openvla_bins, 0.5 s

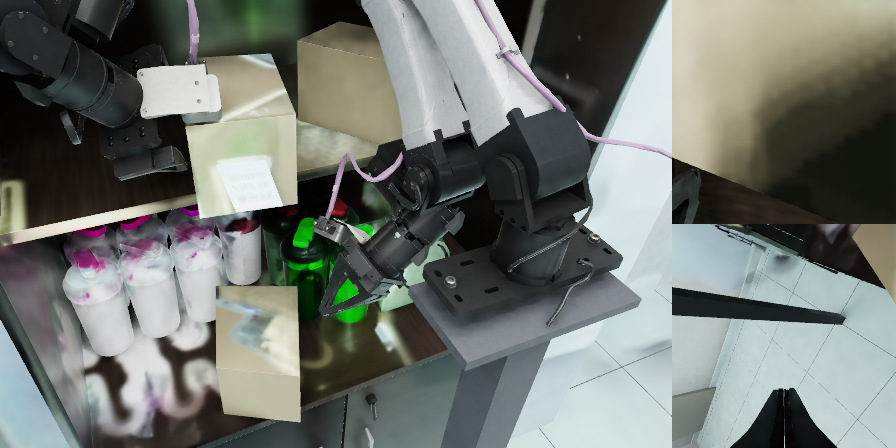R -8 104 681, -71 67 20, 40 15 90, 0. L -193 -111 635, 29 15 94, 17 96 -21, 85. Camera 830, 3 -79 -61

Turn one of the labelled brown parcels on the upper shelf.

115 87 140 149 122 169 0 127 127 130 124 126 128 240
